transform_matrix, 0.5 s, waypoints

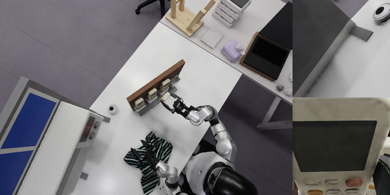R 369 -199 300, 97 -13 -19, -11 -99 13, 46. L 364 67 186, 96 -17 -20, -27 -67 -69, 77. Camera 352 8 1089, 12 -19 -97, -85 -53 0
right matrix: 0.208 -0.109 0.972 0.369 0.104 -0.986 -0.133 -0.199 0.973 0.129 -0.193 0.300; gripper: 0.046
left matrix: 0.016 -0.265 0.964 0.364 -0.719 -0.673 -0.173 0.067 0.694 -0.691 -0.201 0.186; gripper: 0.077

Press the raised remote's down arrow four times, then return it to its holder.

right matrix: 0.202 -0.229 0.952 0.351 0.033 -0.970 -0.241 -0.265 0.979 0.080 -0.188 0.305; gripper: 0.000
left matrix: 0.032 -0.281 0.959 0.361 -0.722 -0.670 -0.172 0.074 0.691 -0.687 -0.224 0.181; gripper: 0.078
